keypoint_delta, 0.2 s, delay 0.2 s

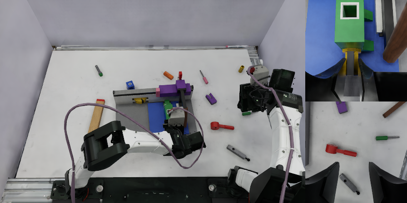R 358 754 446, -13 77 63, 98 1 19, 49. L 75 893 405, -8 50 86, 100 2 8, 20. Camera 954, 0 86 52, 100 0 0

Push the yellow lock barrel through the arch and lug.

R500500500496500499504500501 L499501510481499498521501502
